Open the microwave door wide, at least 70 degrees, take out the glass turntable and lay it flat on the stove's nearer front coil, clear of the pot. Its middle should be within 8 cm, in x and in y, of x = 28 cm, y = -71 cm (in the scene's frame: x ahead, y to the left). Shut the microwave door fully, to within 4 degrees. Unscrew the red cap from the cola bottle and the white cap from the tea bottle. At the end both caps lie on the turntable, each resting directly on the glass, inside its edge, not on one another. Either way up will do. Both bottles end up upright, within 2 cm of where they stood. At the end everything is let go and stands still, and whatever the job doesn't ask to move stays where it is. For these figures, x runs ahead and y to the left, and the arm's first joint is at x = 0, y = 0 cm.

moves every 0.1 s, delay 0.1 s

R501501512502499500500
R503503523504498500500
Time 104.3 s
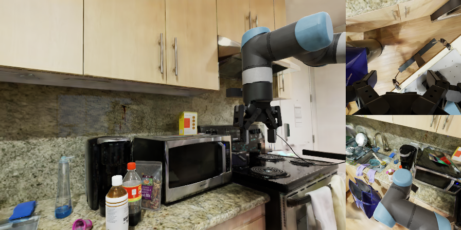C497 R557517369499600500595501532085

R506506549508497502495
R509510571512495504495
R511513590514494505491
R514515603516493506491
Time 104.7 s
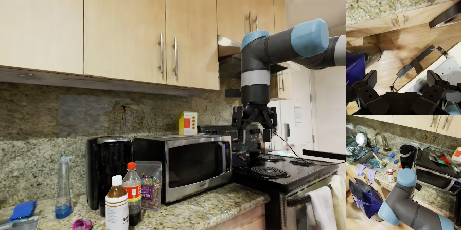C497 R558517382497600507594501535082

R515516611517492507491
R516516614518492507492
R516517616518492508491
R516517616518492508493
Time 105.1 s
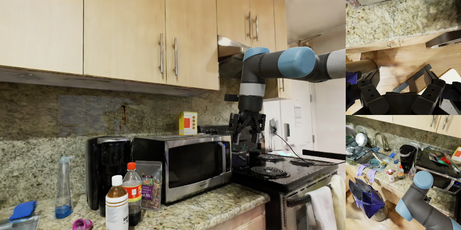C497 R562520408490597522591500541074

R516517617518492509491
R516517617518492509493
R517517617517492509492
R517518616517491510493
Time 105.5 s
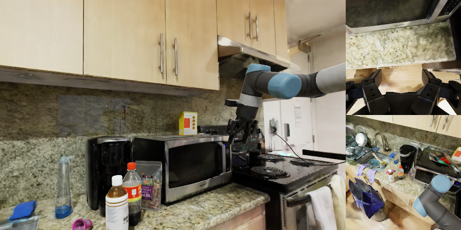C497 R565524437481591536588500547066

R516518615517491510492
R516517614517492510493
R514514600515493509493
R512512587512494508494
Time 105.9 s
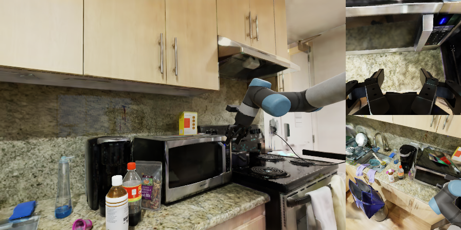C497 R569527464471584547584500553059

R510510568510495507495
R508509554507496505500
R505507536505497504500
R503505523503498502500
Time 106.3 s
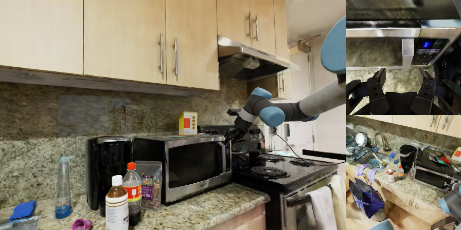C497 R572529480464578552582500557055

R502504513
R501503507
R501503503
R501503502
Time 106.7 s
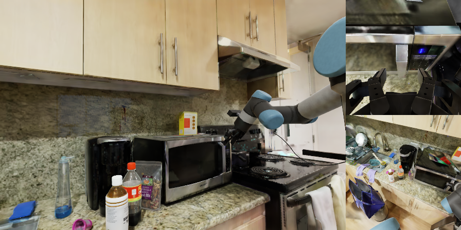C497 R572529483463577553582499558055

R501502501
hold
hold
hold
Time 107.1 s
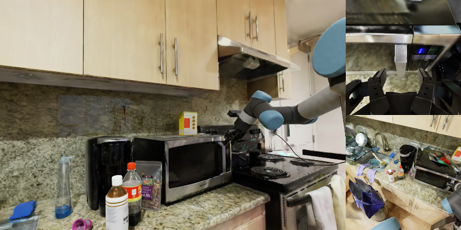C497 R572530483463577553582500558055

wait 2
R497505503
R494510506
R488519512500500500491
R484526517500500500491
R483527518500500500484
R484526518500500500484
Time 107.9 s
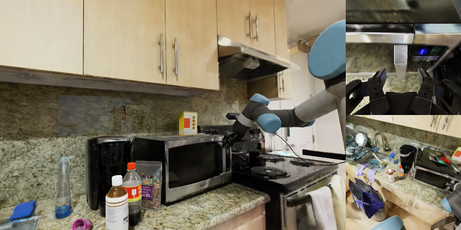C497 R570535486463577552582500558049

R487521514500500500484
R489517511500500500487
R492512508500500500487
R494508505500500500490
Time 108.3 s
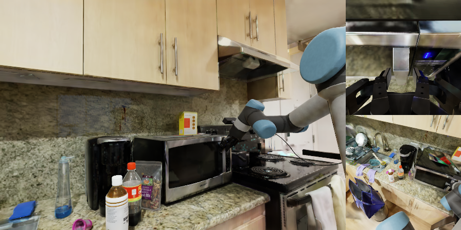C497 R567540490463577552582500558035

R496505503500500500490
R497503502500500500493
R498502501500500500493
R498501501500500500494
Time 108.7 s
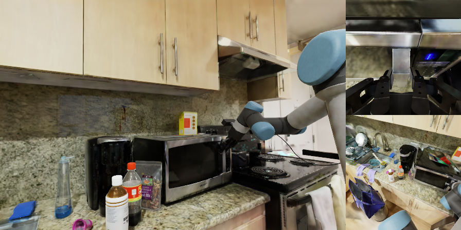C497 R567541491463577552582500558026

R498501501500500500473
R499501501500500500475
R502500496500502500476
R505500492500504500477
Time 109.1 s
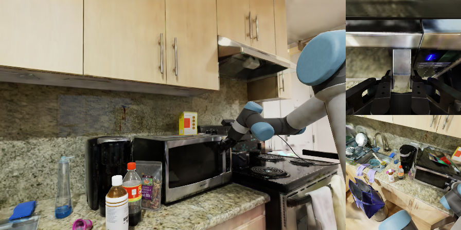C497 R566541491463577552582500558023

R509500483500507500478
R513500475500509500478
R517500467500511500490
R519500461500513500490
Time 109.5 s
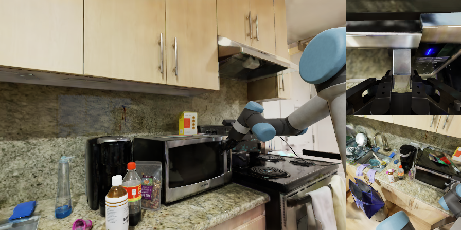C497 R568541487466577554585500553022

R519500457500514500490
R519500454500515500490
R517500456500514500490
R514500459500513500490
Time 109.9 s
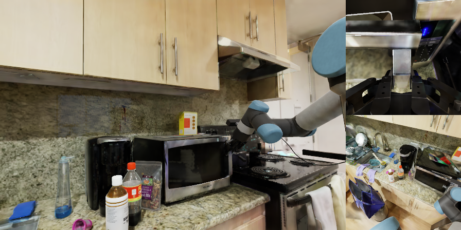C497 R572541478473577558591500542022

R511500465500511500490
R509500471500509500490
R506500479500506500520
R504500485499503500520
